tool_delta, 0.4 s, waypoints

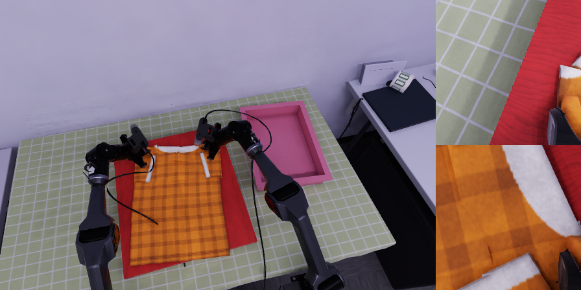R -51 922 555, -54 82 21, 19 -12 97, 12. L -277 922 536, 40 76 51, 61 19 -77, 13. Camera 1015, 0 86 52, 100 0 0

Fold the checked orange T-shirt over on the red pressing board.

R493500507501498501488 L494503510499499498487
